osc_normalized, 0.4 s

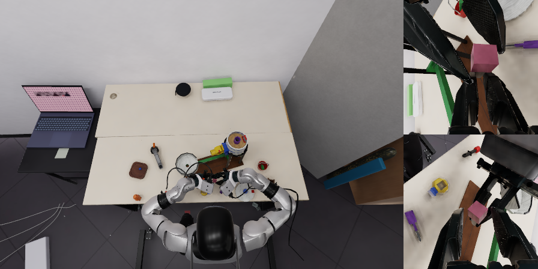R 246 -19 151, 4 78 -63, 56 51 66, 35. L 270 -8 126, 33 -75 -57, -69 21 -69, 9. Camera 20 39 1116, 44 0 -90, -2 -100 -1

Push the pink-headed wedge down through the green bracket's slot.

[-0.003, 0.003, 0.001, -0.005, 0.005, 0.001, 0.74, 0.002, 0.002, 0.002, 0.000, 0.000, 0.000, 1.00]
